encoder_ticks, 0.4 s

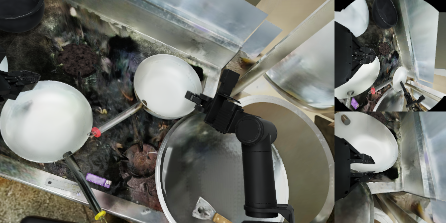R joints -40 -31 25 -78 -76 60 -28, 623 -215 60, 56 22 -80, 6 -97 -22, 28. L joints -37 92 -52 -129 83 25 7, 453 262 192, 65 -40 -65, -53 -85 0, 0. Camera 150 48 896, 41 -19 -89, 19 -94 29
1596,1694,2334,1164,1186,2727,1732,28,1624,3092,1458,578,2998,2333,2131,0

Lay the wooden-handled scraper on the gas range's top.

1593,1693,2330,1162,1186,2725,1729,54,1624,3092,1458,578,2998,2333,2131,0
